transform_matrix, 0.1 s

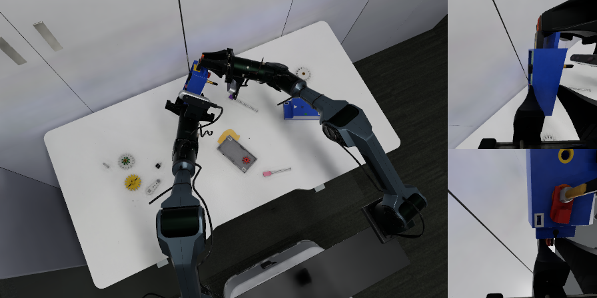R 613 1 323, 53 83 18, -80 41 43, 27. L 560 71 249, 81 -42 -42, -56 -77 -30, 46. Camera 132 192 1229, 23 -13 -96, -43 -90 2
right matrix: -0.281 -0.803 0.525 0.613 0.371 0.414 0.831 0.001 -0.885 0.429 0.181 0.323; gripper: 0.027
left matrix: 0.197 -0.557 0.807 0.560 -0.474 -0.774 -0.419 0.071 0.858 -0.300 -0.416 0.249; gripper: 0.046

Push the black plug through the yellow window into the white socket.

right matrix: -0.263 -0.806 0.530 0.614 0.382 0.418 0.824 -0.001 -0.886 0.419 0.198 0.329; gripper: 0.028
left gripper: 0.030
